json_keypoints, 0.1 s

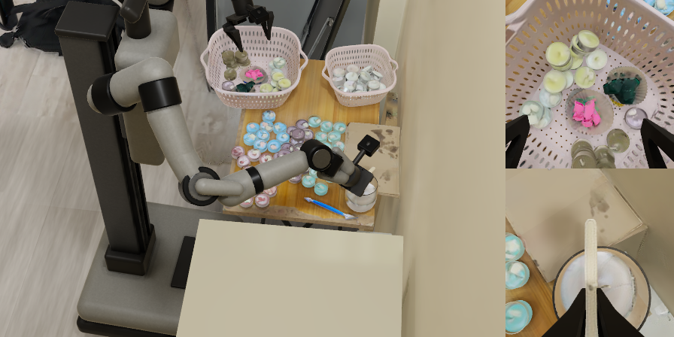R 595 -69 94, 30 50 -81, 86 -51 0, 8. L 248 325 159, 35 -37 -86, -74 -67 -2, 89. Base. Camera 561 -1401 1782, -11 61 -78, 98 18 0
{"right": {"points": [559.6, -128.6, 191.5, 583.1, -61.6, 93.7, 607.4, -75.9, 93.8]}, "left": {"points": [206.5, 369.8, 261.9, 207.8, 289.1, 157.7, 289.0, 361.8, 159.4]}, "base": [0.0, 0.0, 0.000]}

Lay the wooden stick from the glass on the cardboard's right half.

{"right": {"points": [558.0, -129.4, 197.2, 583.0, -64.3, 98.8, 603.1, -76.3, 98.8]}, "left": {"points": [206.7, 369.9, 262.0, 207.7, 288.9, 157.8, 289.7, 362.2, 159.6]}}
